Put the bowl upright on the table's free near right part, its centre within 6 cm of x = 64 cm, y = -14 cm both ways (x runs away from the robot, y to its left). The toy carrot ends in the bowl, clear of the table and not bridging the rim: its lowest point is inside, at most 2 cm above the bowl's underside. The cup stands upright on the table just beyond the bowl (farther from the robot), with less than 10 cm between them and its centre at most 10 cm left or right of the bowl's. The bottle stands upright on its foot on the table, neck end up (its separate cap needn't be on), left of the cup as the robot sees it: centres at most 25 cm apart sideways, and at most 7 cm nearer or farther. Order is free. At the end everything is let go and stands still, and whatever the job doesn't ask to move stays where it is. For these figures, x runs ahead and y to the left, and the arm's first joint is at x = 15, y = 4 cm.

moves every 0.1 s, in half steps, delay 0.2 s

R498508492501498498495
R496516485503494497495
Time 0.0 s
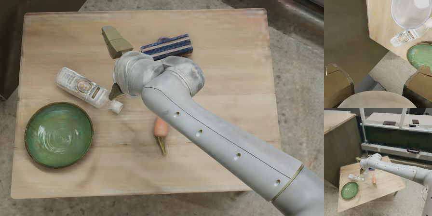C573 R463739354439564547506563422157e559668247

R493524475503492495489
R492530471504490493492
R490540463506486490485
R489546457506486490488
R488548454506486490482
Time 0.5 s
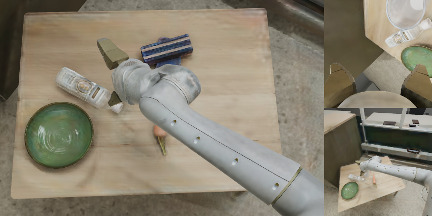C573 R461744348439565545515565425143e560669246

R488548454506484490487
R488548454506484490482
R488548454508484490488
R488550454508484490482
R488550454506484490487
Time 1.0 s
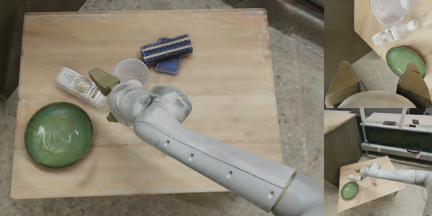C573 R458756337439568540531567433115e560670246

R485550452505484488482
R483550453505484488488
R483548453506484490483
R484548455506484490488
R485550452506482490482
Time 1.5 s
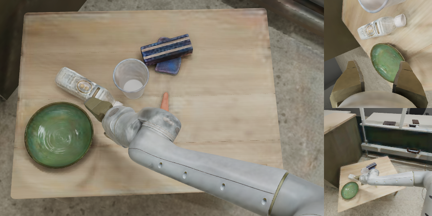C573 R455768326441572536547567443086e560670248

R483550451506482490487
R486546454506486490482
R485540460504488491488
R487530468502490493494
R489524474503490495491
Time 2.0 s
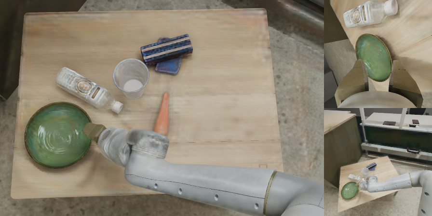C573 R452780315443575533560565454058e559673252

R492522479503492495492
R495518483501494498500
R494514485501496498500
R495508491
R495508489499496498494
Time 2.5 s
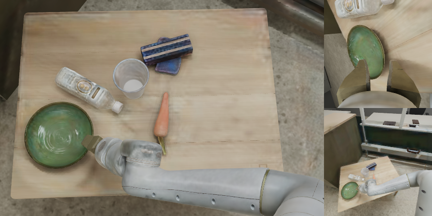C573 R450785310444577531566564460047e559676255

R497510488499496498494
R496514486501496498500
R497514488
R497508490
R499502496
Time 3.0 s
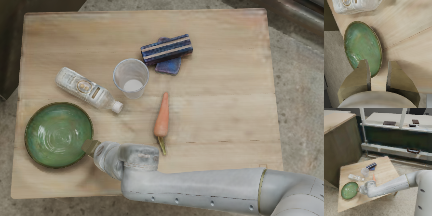C573 R449787307445577531568563463042e559677256

hold
hold
R489516505
R480532511
R468542513
R467546515
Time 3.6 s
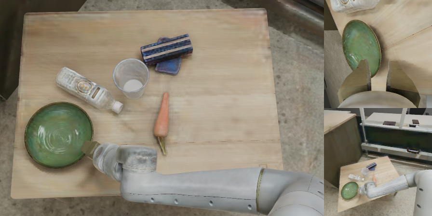C573 R448790308445578531568563463042e559681258

R468542513
R473538509
R485522504498498501460
R494508500498500501460
R499500502500500500473
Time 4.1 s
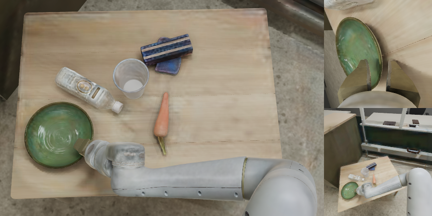C573 R441799311445578530568563463034e556692268

R498498501500500500492
R498498501500500500492
R498498501500500500492
R498482501
R498464501
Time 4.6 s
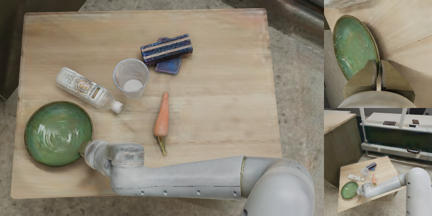C573 R441800311445578530568563463008e556692269

R497444503
R495432505
R498454507
R498480507
R499494502
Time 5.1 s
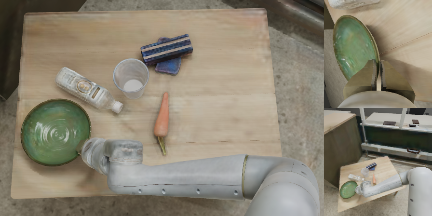C573 R441791310445579529569562462008e555685266

R498494501
R499496502
R499494502
R499494502
R499496502
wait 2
R520496497
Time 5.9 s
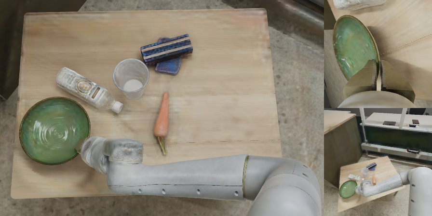C573 R441790311445578530569562462008e555683264

R540494494500502500492
R561494490500506500492
R569494488500506500492
R576494488499506498492
R577494488499506498492
R577494488499506498492
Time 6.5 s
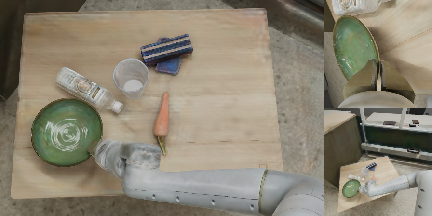C573 R452787309445577531567563461008e560677254

R577496488499506498492
R577496488499508498492
R577496488499508498492
R579498487499506498492
R579498485500506500492
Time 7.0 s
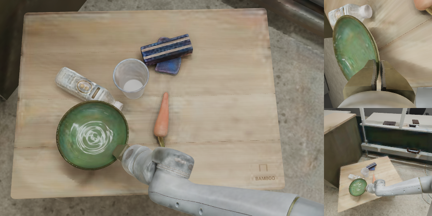C573 R470785305446578533566563459008e563668239

R579498485499508498492
R579500487499508498492
R577500488500506500492
R577502488498508499492
R577502488498510501492
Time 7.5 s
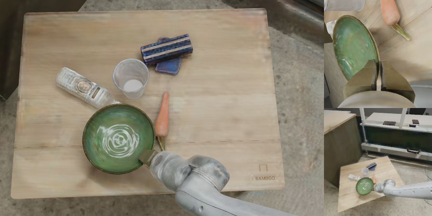C573 R488784302448577536564563457008e564660227

R577502488498508501492
R576506484498508501492
R575506486499508502492
R574508484499508502492
R574508484499510502492
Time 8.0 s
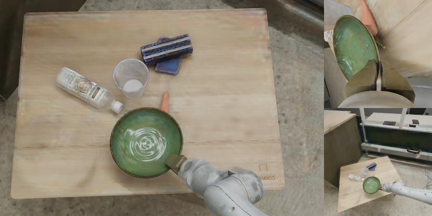C573 R506784299450578538563563455008e569662211

R572508483498508501492
R573510485498508501492
R572512483497508503492
R572514483497508503492
R572516483499508502492
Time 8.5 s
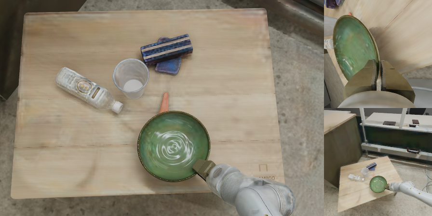C573 R524785296452578540561563452008e574668198

R572516483499508502492
R570518482497508503492
R568518482497506503492
R560522484499506502492
R550524487499506502492
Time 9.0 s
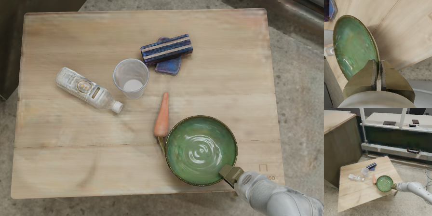C573 R543788293453578542559563449008e577674189

R532520487
R520522490
R514524492
R512524491496502501492
R508520492
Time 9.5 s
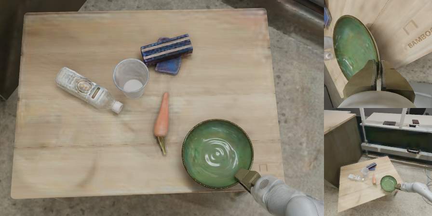C573 R553793291454578544558563448008e579679186

R505518495
R499518498
R498518499
R496518499
R496518499
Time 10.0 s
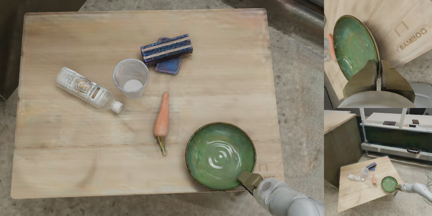C573 R555797290455578543557562447008e580682186

R497514497
R497508497501502502532
R498504499501502502532
R496506493499500502523
R495508491497500503505
